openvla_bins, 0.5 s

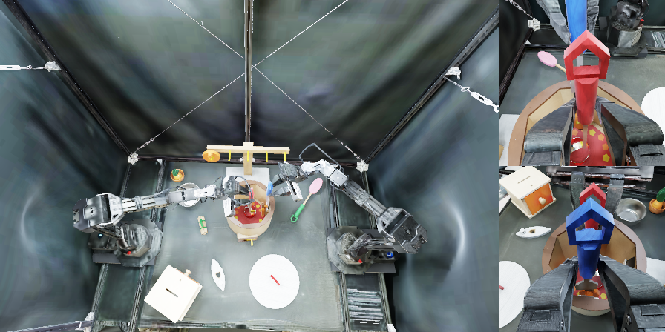R 75 97 1002, -84 44 32, -28 -85 44, 17. L 7 123 1035, 90 13 41, 7 90 -44, 16. Camera 1252, 1 -44 -90

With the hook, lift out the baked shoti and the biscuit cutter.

128 128 128 128 128 128 0 127 129 128 127 128 127 0
